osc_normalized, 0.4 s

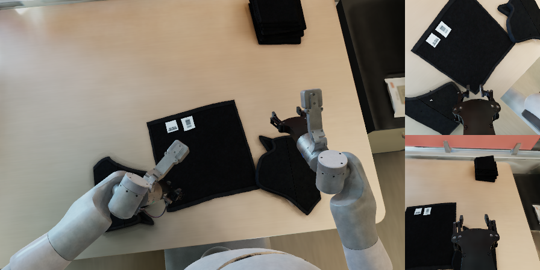R 437 -212 174, 76 8 -64, 11 -99 1, 66. L 271 135 90, 14 -29 -95, -63 -76 14, 32. Camera 170 56 1032, 26 -3 -97, -10 -100 0

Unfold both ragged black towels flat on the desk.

[-0.241, 0.086, -0.171, -0.010, 0.175, -0.041, -0.45, 0.052, 0.131, -0.035, 0.076, -0.027, 0.291, 0.08]
